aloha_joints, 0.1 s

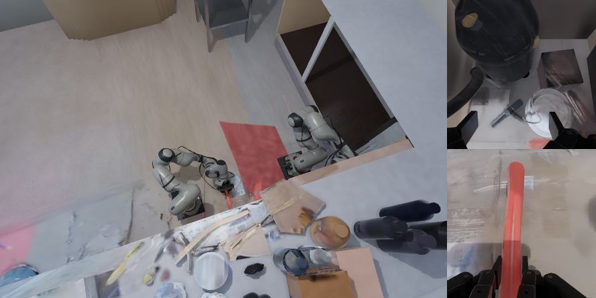R joints 25 -79 123 -149 77 129 77, -19 -161 45, 54 -5 -84, -7 -100 1, 26. L joints 6 -64 6 -162 2 125 9, 342 539 483, 47 0 -88, 0 -100 -1, 88. Camera 353 -311 2207, -33 11 -94, 31 95 0
[0.107, -1.119, 0.105, -2.823, 0.034, 2.183, 0.152, 0.99, 0.444, -1.377, 2.138, -2.599, 1.347, 2.243, 1.344, 0.30]

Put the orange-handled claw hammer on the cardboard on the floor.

[0.107, -1.119, 0.105, -2.823, 0.034, 2.183, 0.152, 0.99, 0.433, -1.389, 2.158, -2.592, 1.355, 2.262, 1.345, 0.00]
